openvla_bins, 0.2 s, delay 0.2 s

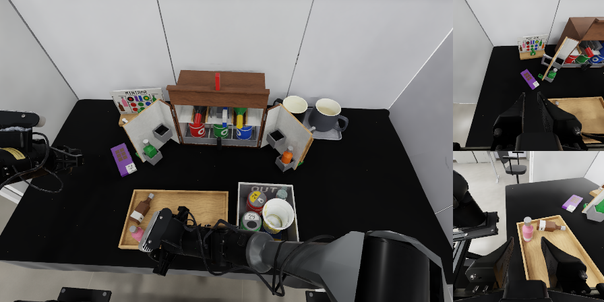R -176 199 544, -81 14 57, 25 -79 56, 51. L -341 6 501, 3 -12 99, 100 4 -3, 22. Camera 638, 0 -57 -82

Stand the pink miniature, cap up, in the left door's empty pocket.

128 128 128 128 128 128 131 128 128 128 128 128 128 60
